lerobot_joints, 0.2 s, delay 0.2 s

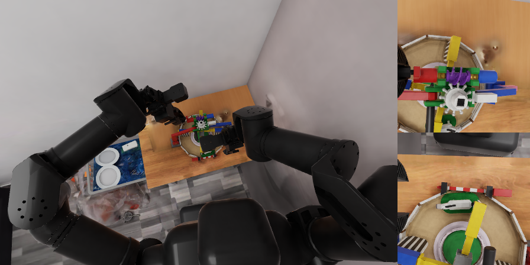R joints 10 -177 -27 -128 -100 14 35, 338 -75 147, 4 9 -100, 99 15 5, 34. L joints -134 40 -119 -103 74 44 -50, 466 90 198, 2 -43 -90, -100 -7 1, 13. Camera 163 52 908, 31 -4 -95, -15 -99 -1
{"right_j1.pos": 9.7, "right_j2.pos": -176.6, "right_j3.pos": -27.1, "right_j4.pos": -128.0, "right_j5.pos": -99.5, "right_j6.pos": 14.1, "right_j7.pos": 35.0, "right_grip.pos": 36, "left_j1.pos": -133.8, "left_j2.pos": 40.4, "left_j3.pos": -119.4, "left_j4.pos": -102.5, "left_j5.pos": 73.7, "left_j6.pos": 44.4, "left_j7.pos": -50.0, "left_grip.pos": 14}

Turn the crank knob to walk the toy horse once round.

{"right_j1.pos": 9.7, "right_j2.pos": -176.6, "right_j3.pos": -27.1, "right_j4.pos": -128.0, "right_j5.pos": -99.5, "right_j6.pos": 14.1, "right_j7.pos": 35.0, "right_grip.pos": 36, "left_j1.pos": -133.1, "left_j2.pos": 39.8, "left_j3.pos": -119.5, "left_j4.pos": -101.4, "left_j5.pos": 73.2, "left_j6.pos": 43.8, "left_j7.pos": -50.2, "left_grip.pos": 0}
